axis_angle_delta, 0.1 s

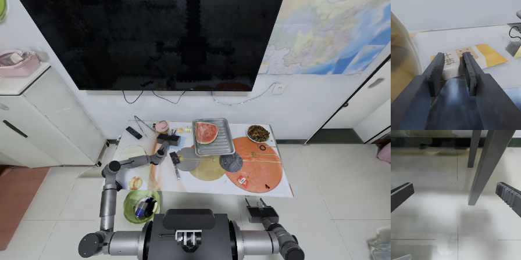R 251 -406 -89, 78 -1 -63, 0 -100 1, 92. L 748 154 24, 90 -16 -40, -18 -98 0, 21. Camera -46 -18 1027, 63 0 -78, 0 -100 0

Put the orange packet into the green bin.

right position: 0.0 0.0 0.0
left position: -0.3 0.2 -0.1; rotation: 0.02 -0.03 -1.00 1.5; gripper: 2.0
